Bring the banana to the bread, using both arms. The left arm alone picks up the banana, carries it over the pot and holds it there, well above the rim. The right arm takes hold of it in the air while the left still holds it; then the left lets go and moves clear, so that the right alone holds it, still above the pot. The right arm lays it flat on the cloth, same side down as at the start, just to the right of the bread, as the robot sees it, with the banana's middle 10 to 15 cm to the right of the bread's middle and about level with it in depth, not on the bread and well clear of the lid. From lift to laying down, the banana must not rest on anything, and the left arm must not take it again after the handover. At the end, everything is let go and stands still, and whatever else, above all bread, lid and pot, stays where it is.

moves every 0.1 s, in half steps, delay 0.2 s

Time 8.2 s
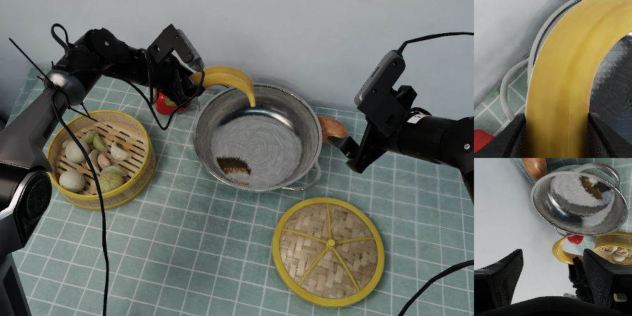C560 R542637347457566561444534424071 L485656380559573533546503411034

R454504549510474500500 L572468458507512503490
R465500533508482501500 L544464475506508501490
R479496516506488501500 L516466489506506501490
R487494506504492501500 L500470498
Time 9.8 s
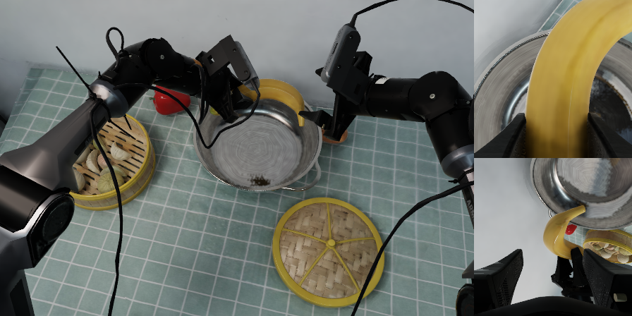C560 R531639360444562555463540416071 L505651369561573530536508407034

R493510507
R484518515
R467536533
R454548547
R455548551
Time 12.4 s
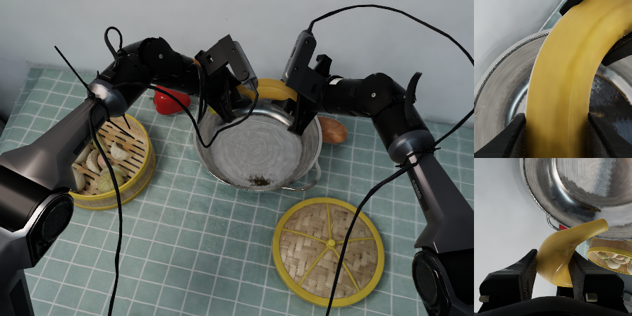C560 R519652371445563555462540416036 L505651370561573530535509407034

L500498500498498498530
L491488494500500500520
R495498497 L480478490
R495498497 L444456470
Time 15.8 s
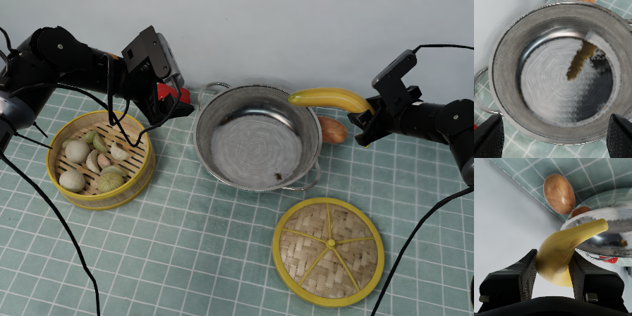C560 R561661367465569563422516439036 L479635357562573530536508407062

R634624497476566515490
R598632500481546510490
R574630503487530505490
R546610506494514499490
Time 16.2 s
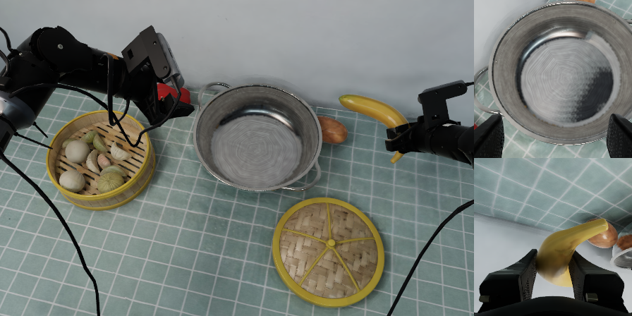C560 R584676366483576563404501473036 L479635357562573530536508407062

R530592509498508498490
R520566507
R515548505
R513534504
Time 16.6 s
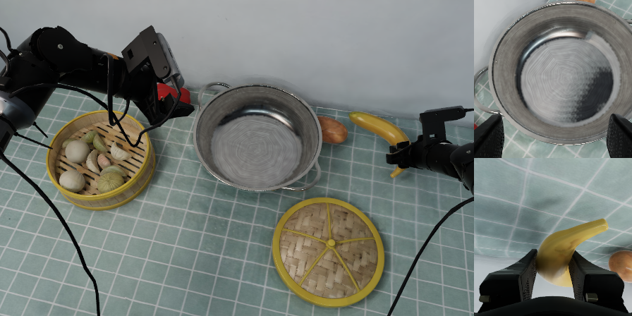C560 R590693366487578561402498481036 L479635357562573530536508407062

R513528502
R512522500
R512518498
R512516498
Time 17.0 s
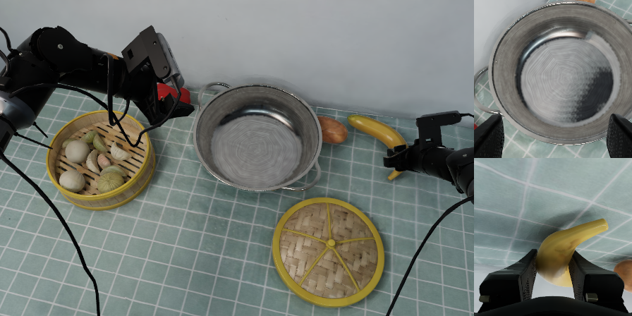C560 R591696367487578562402498482036 L479635357562573530536508407062

R512516498
R512516498
R512514498
R510512498
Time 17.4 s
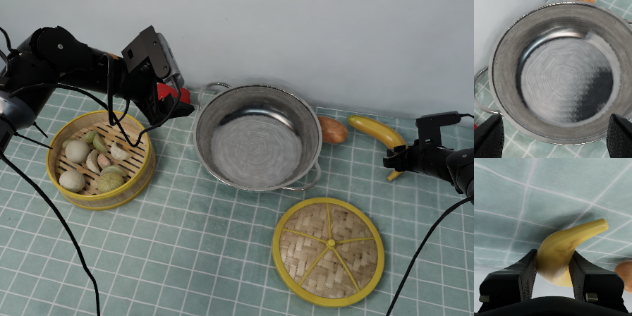C560 R591697367487578562402499482036 L479635357562573530536508407062

R506508499
R504506499
R504506499
R504506497
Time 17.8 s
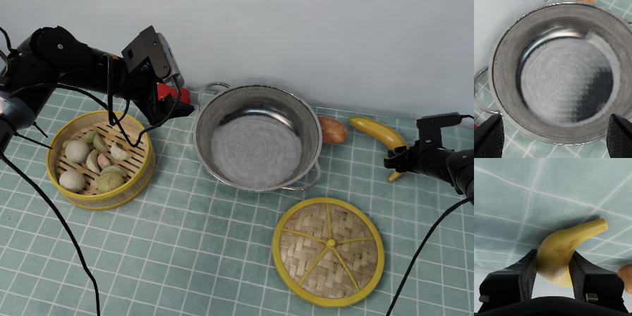C560 R592697367488578562402499482036 L479635357562573530536508407062

R502506498
R502506498
R502506500
R502506498
R502504498
R502504498
R502504500
R502504500
hold
hold
R500504498
R500504498
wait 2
R500502498500498500527
R499500496500498500527
R499488494500498500518
R495466497
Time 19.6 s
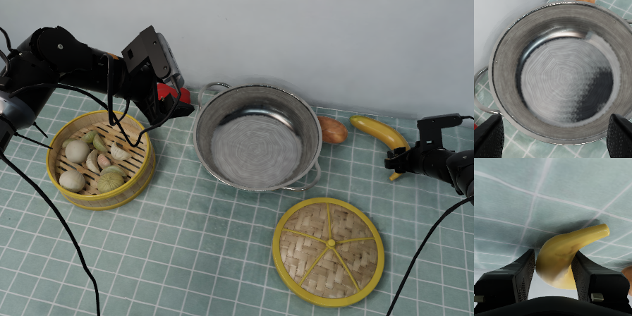C560 R593699366489578561402499483051 L479635357562573530536508407062

R495432487
R494400477
R493368473
R493354471506498501500
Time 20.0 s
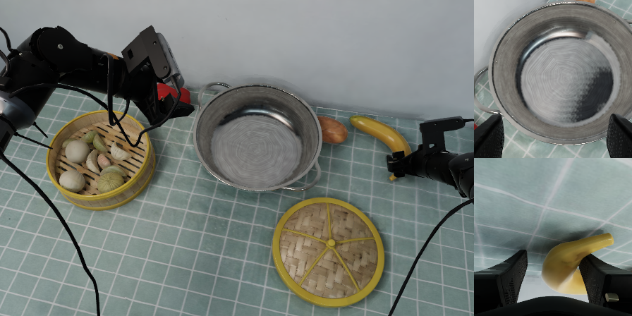C560 R594698364490579560401500483061 L479635357562573530536508407062

R491378475506498501500
R490404479
R488436488
R485454495
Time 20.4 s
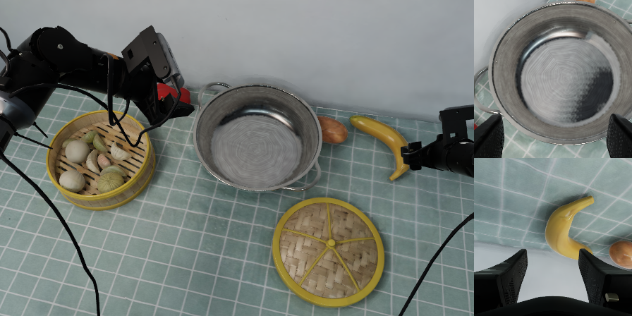C560 R596682360490579560401500484061 L479635357562573530536508407062

R486462499
R486464501
R486464501
R486464501
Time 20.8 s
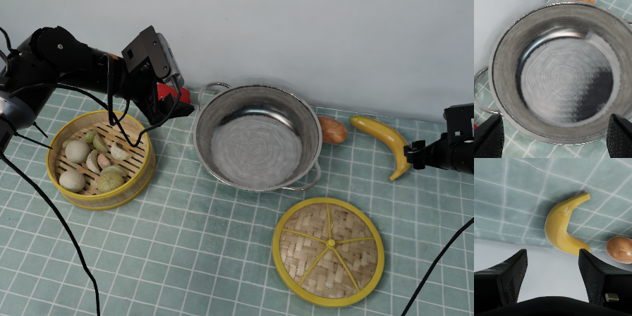C560 R595680359489579560401499484061 L479635357562572530536508407062

R488468500
R490480502
R494492501
R496496501
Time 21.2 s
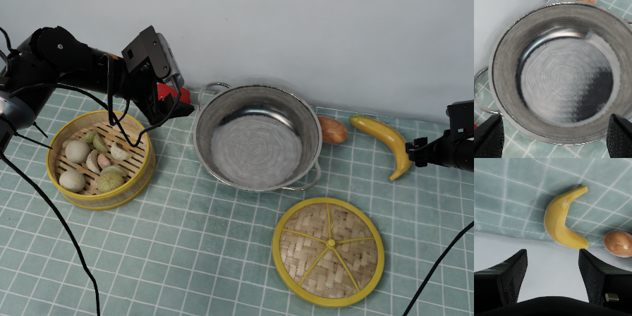C560 R595676359489578561401499483061 L479635357562572530536508407062

hold
hold
hold
hold
hold
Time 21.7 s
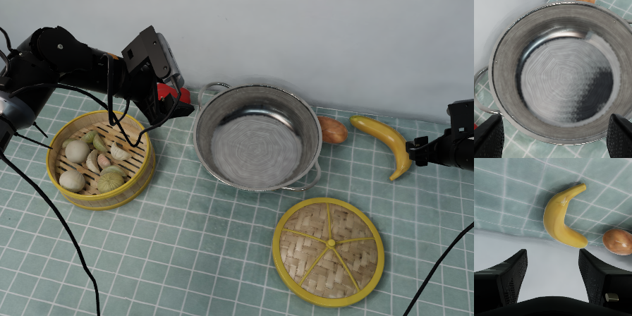C560 R595675359489578562401499483061 L479635357562572530536508407062

hold
hold
hold
hold
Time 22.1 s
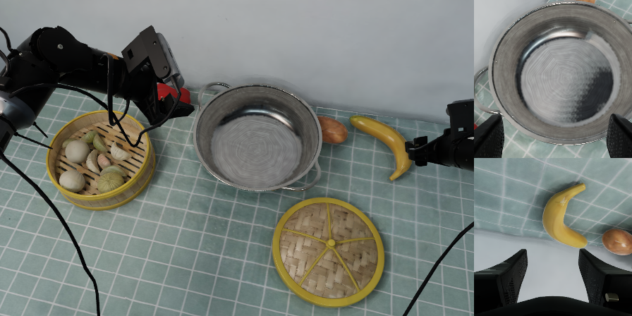C560 R594675359489578562401499483061 L479635357562572530536508407062

hold
hold
hold
hold
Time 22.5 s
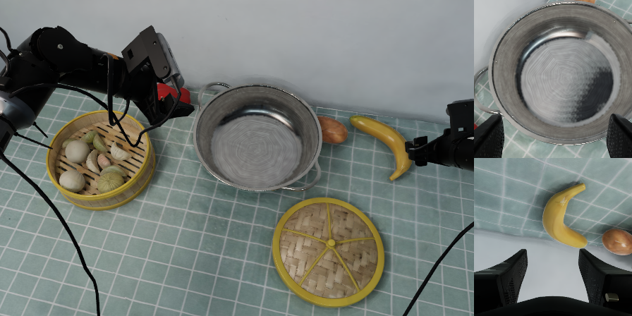C560 R594675359489578562401499483061 L479635357562572530536508407062

hold
hold
hold
hold
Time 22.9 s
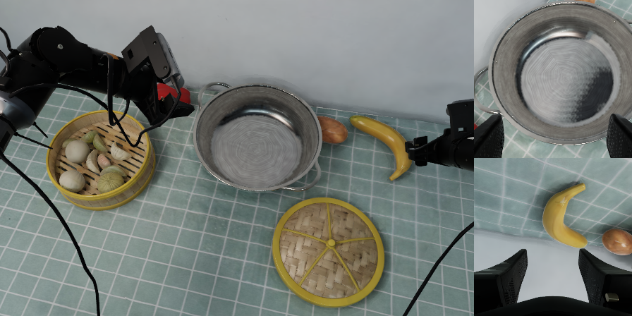C560 R594675359489578562401499483061 L479635357562572530536508407062

done
